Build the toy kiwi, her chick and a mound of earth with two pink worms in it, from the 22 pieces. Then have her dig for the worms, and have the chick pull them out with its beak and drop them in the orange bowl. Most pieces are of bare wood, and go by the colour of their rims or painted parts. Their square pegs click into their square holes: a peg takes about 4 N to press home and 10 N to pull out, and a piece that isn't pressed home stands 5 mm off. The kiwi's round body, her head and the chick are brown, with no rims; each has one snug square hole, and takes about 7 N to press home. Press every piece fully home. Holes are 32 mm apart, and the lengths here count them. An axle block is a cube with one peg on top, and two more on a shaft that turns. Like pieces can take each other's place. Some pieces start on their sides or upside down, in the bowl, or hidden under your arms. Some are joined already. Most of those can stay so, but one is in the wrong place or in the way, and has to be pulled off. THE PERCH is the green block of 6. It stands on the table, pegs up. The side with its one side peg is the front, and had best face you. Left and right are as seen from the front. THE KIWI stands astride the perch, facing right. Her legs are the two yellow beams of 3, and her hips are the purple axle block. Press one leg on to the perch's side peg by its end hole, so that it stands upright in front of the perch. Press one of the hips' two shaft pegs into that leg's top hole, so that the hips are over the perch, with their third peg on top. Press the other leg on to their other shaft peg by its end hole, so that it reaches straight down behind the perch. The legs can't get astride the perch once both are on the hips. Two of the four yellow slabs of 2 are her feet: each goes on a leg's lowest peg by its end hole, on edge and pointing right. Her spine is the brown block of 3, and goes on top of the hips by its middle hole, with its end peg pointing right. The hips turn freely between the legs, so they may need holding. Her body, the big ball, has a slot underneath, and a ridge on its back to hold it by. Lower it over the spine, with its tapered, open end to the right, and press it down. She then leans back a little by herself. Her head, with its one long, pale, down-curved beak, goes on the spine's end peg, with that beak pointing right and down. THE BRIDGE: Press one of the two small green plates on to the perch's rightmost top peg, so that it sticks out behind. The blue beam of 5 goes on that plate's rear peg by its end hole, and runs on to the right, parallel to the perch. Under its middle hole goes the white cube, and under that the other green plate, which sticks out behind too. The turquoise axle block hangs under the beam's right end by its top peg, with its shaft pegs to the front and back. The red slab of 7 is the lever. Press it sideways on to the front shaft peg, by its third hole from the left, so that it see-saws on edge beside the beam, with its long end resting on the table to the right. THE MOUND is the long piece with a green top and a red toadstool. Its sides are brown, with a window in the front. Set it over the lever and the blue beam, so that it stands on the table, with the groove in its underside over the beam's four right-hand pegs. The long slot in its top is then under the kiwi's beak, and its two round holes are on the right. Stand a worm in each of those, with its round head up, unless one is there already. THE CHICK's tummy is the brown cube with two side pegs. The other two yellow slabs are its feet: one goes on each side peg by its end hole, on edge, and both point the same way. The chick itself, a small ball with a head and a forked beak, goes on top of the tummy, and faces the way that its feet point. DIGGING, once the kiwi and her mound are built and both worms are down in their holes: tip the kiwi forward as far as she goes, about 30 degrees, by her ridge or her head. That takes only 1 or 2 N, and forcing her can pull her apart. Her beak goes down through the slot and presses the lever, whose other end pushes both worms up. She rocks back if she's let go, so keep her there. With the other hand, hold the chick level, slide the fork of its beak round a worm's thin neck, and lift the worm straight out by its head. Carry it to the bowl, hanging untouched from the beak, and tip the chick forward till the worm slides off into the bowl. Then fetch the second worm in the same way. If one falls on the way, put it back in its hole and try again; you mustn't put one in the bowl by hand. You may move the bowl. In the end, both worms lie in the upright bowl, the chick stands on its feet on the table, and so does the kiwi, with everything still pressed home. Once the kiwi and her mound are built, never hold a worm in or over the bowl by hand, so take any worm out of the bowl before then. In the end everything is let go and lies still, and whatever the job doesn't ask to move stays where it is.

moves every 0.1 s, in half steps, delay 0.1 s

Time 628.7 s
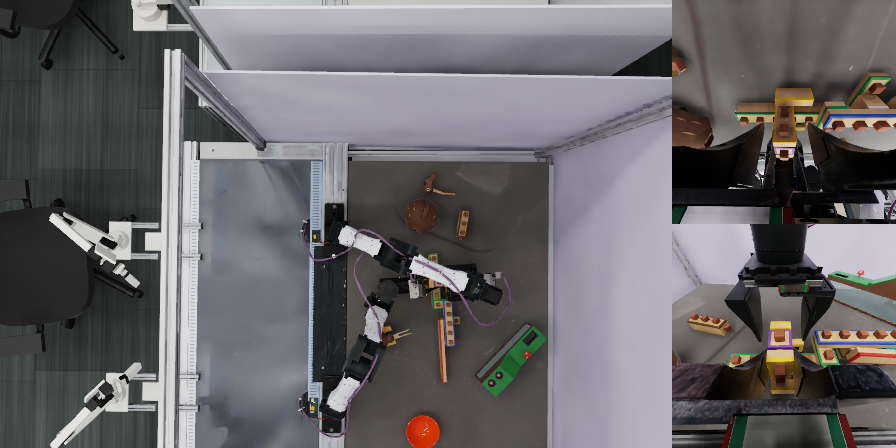C588 R575986213600500507507499400031 L583988214501600500508500400067

hold
hold
hold
hold
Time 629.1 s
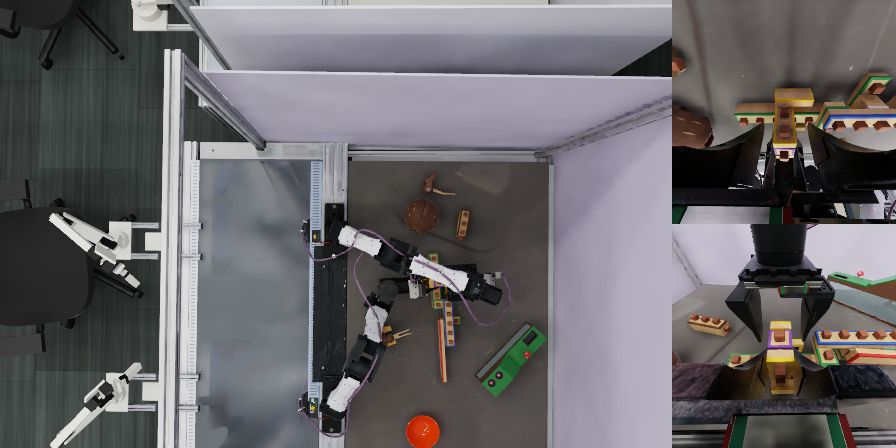C588 R575985213600499507507499400031 L583988214501600500508500400067

hold
hold
hold
hold
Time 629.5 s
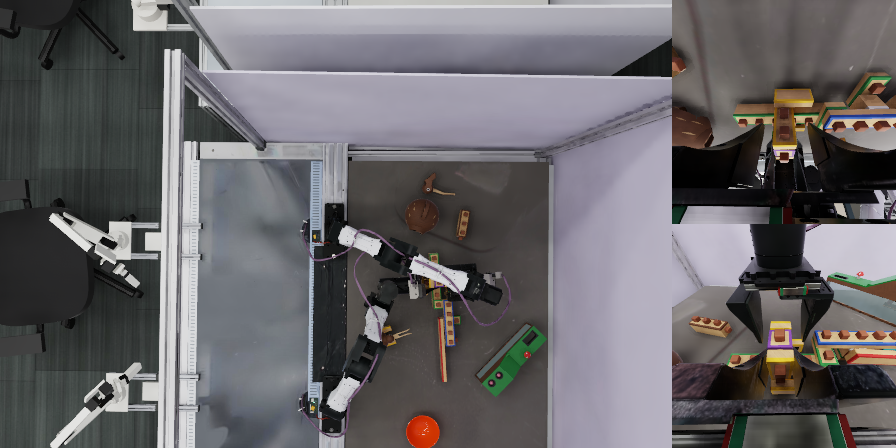C588 R575985213600499507507500400031 L583988214501600500508500400067

L500492500
L500486500
L500468502
L500458504500498500500
L502452514498490500500
L502452524496484502500
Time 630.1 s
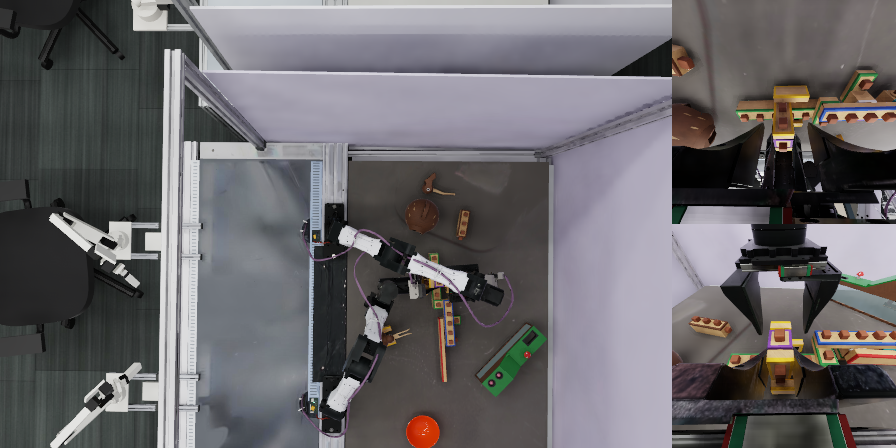C588 R575985213600499507507500400031 L584983213504600499508498400067

L507464540494472504500
L515468552492464502500
L523476564488454500500
L527474567486450498500
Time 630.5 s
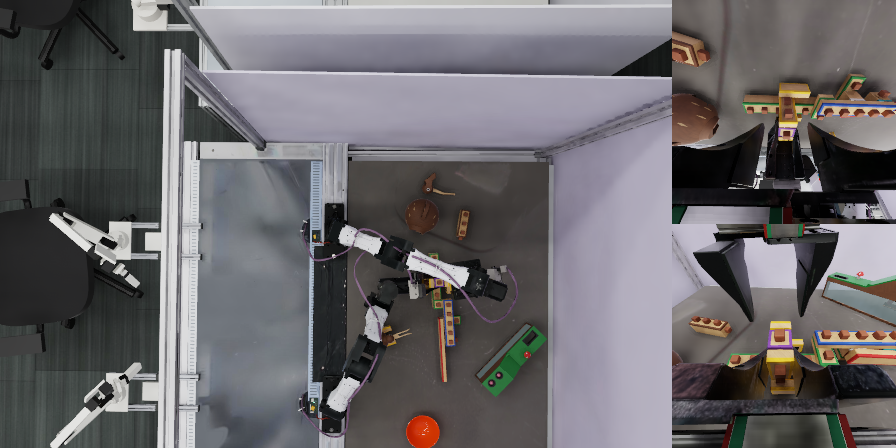C588 R575985213600499507507500400031 L586978217505600498519497402067

L529466563482450494500
L527460559480450490500
L527454559480450488500
L527450559480450486500
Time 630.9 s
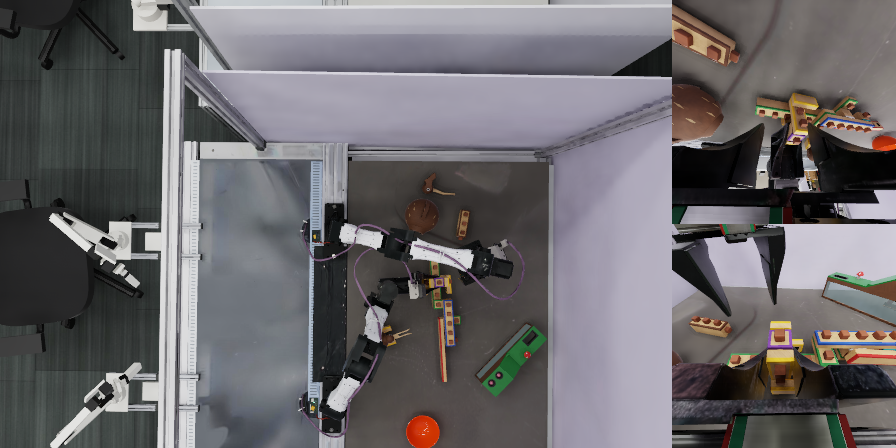C588 R575985213600499507507500400031 L590977229506600494545492411067

L527458559482450488500
L527470561482450492500
L523492562482450500500
L523506564482450506500
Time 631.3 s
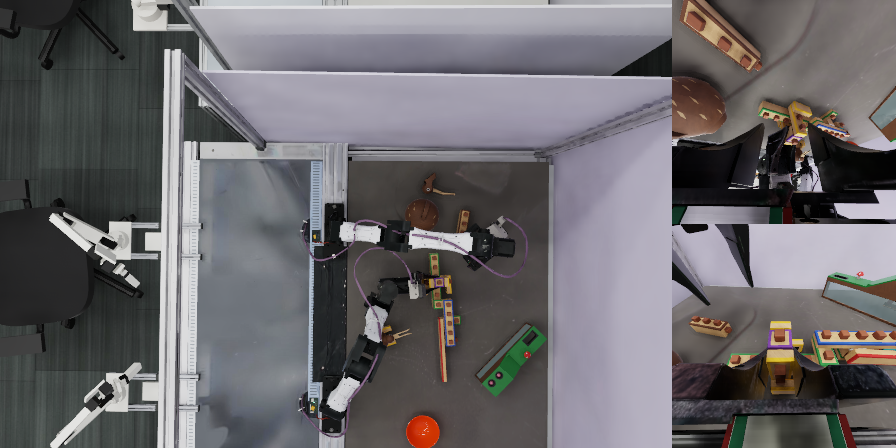C588 R575985213600499507507500400031 L594974238510599491563487423067

L523522566482450512500
L523538566482450516500
L519552566482450522500
L511556564482450524500
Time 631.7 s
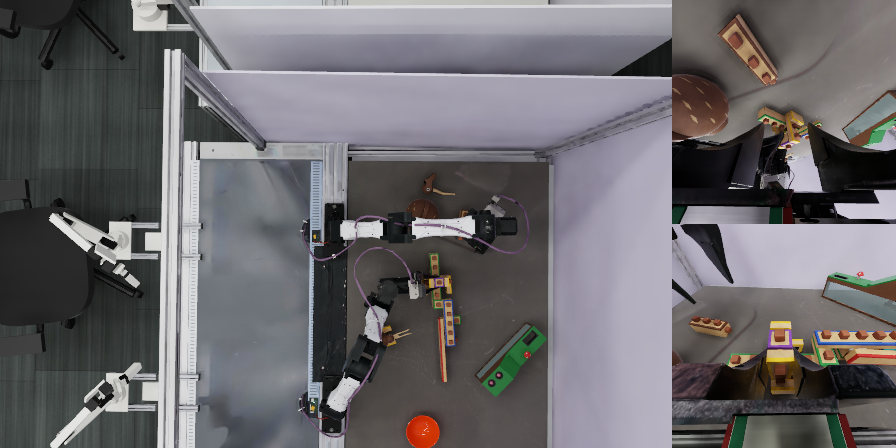C588 R575985213600499507507500400031 L598976248508599488580486441067

L505536544486464518500
L503528540486468516500
L503522534486470514500
L503524536486470514500
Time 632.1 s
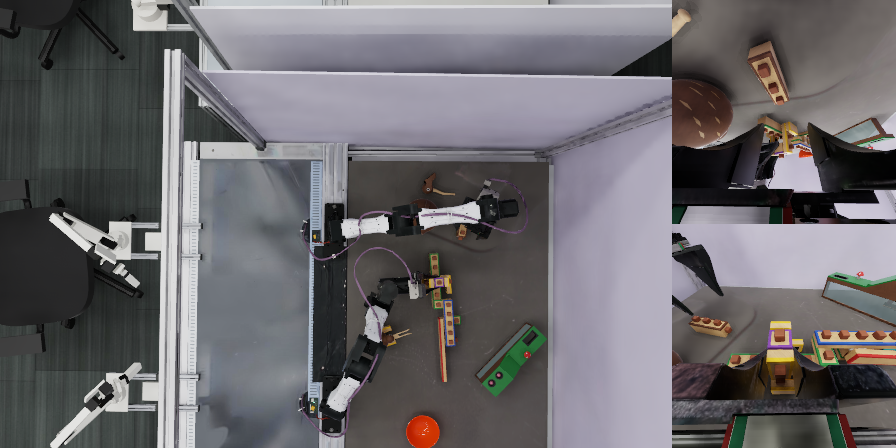C588 R575985213600499507507500400031 L600983257502599485590491458067

L497522528488476512500
L495520528490478512500
L494514524490482510500
L494516520490482510500
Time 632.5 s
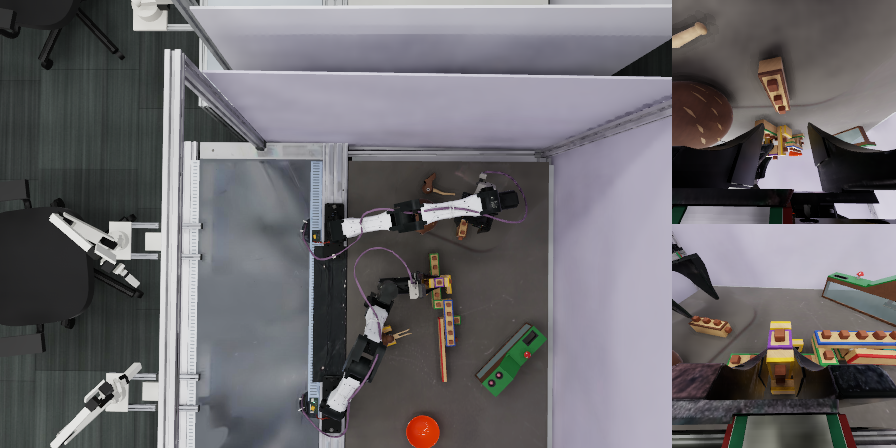C588 R575985213600499507507500400031 L600986261500598482595495469067

L496518520490484510500
L494518520490484510500
L494512514492488506500
L494510514492488506500
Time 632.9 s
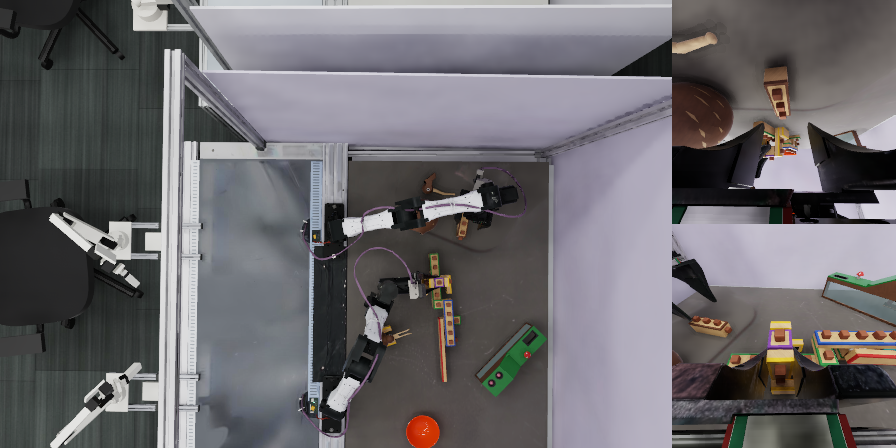C588 R575985213600499507507500400031 L601988264498598480597497475067

L494510514492488506500
L492512514492488508500
L492512514492490508500
L492512510492492506500
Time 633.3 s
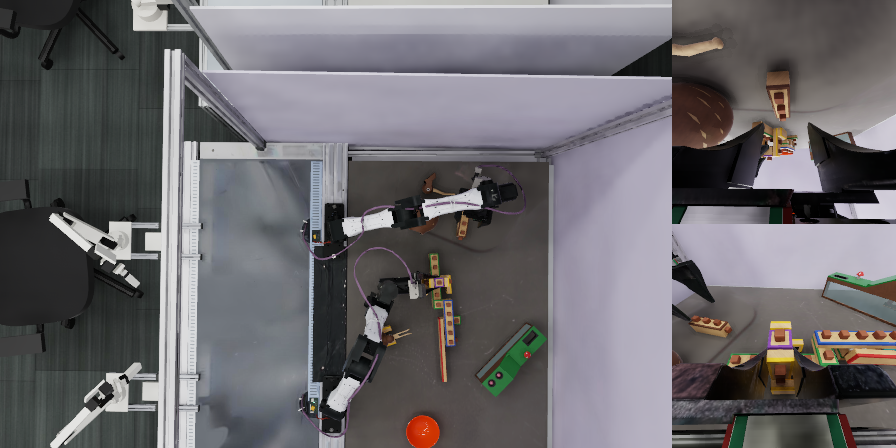C588 R575985213600499507507500400031 L601989265498598480598498478067

L494508506492494504500
L494502504492496504500
L494502504494496504500
L494504504494496504500
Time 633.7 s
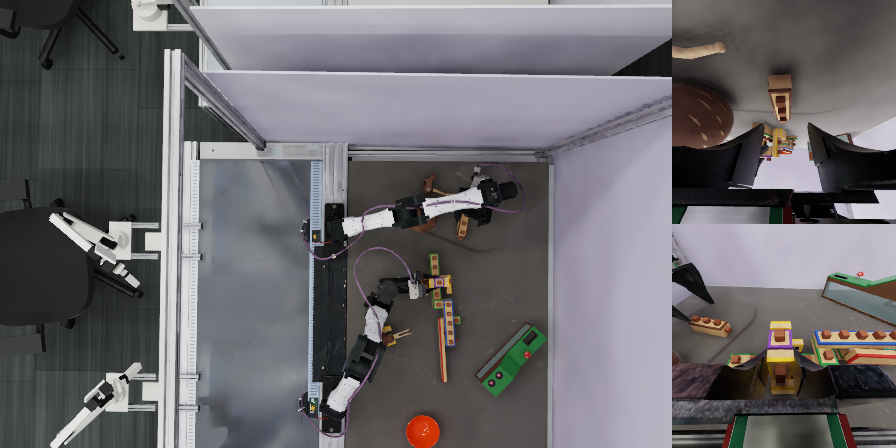C588 R575985213600499507507500400031 L600989265497598479598499479067

L494504504494496504500
L492504504494496504500
L492504504494496504500
L492504504494496504500
L494504504494496504500
L492504504494496504500
L492504504494496504500
L494506502494498504500
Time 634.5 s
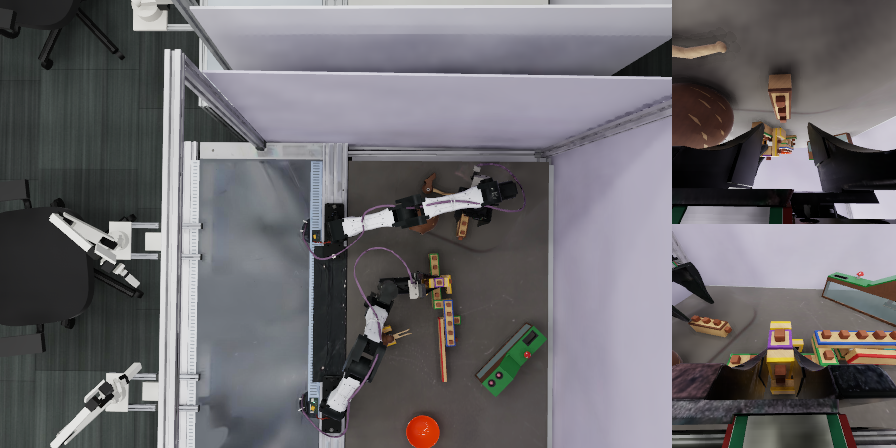C588 R575985213600499507507500400031 L600989265497598478598498480067

L494506502496498504500
L494506502496498504500
L494504502
L494504502
L494504502
L494504502
L494504502
L494504502
L494504502
L496504502
L496506502
L498506500
